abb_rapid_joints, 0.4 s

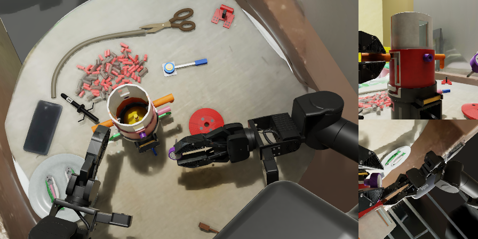R joints 22 -30 10 -92 40 -56 6, 270 -49 146, 43 90 -5, 58 -23 78, 32. L joints -79 44 -143 -103 -15 19 58, 415 60 155, 59 -81 -2, 0 2 -100, 16. Camera 182 20 1005, 17 -13 -98, -61 -79 0
T_ROB_R: MoveAbsJ [22.2,-30.3,10.2,-91.7,39.6,-56.5,6.0], vmax, fine, tool0;
T_ROB_R: g_MoveTo 31.8;
T_ROB_L: MoveAbsJ [-78.6,44.4,-142.6,-102.6,-15.2,19.1,58.2], vmax, fine, tool0;
T_ROB_L: g_MoveTo 15.5;

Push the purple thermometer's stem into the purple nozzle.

T_ROB_R: MoveAbsJ [12.2,-33.6,15.4,-95.9,40.2,-55.2,18.6], vmax, fine, tool0;
T_ROB_R: g_MoveTo 0.0;
T_ROB_L: g_MoveTo 0.0;
